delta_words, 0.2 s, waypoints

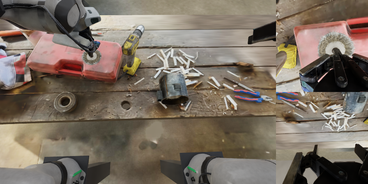R 355 281 286, 1 86 51, -100 1 0, 88. L -226 545 456, -1 100 1, -97 -1 24, 3. Camera 698, 1 91 42, 100 -2 0

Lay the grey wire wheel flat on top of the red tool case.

R right 0 L right 11 down 10 away 28 tipnear 1 cw 3 tipright 1 close 3
